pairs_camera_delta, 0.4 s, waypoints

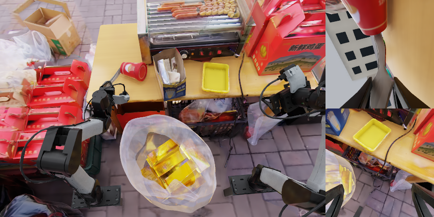R 402 -55 676, -24 -21 95, 88 -47 12, 97. L -264 -113 936, -8 -74 67, -14 67 72, 30. Camera 816, -2 -48 -88

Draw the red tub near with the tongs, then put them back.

R: position x=+0 y=+0 z=+0 rotation rx=-0.1 ry=+0.0 rz=+0.0 grip=+1 | L: position x=-2 y=-5 z=-5 rotation rx=+2.0 ry=-0.1 rz=-1.6 grip=-30
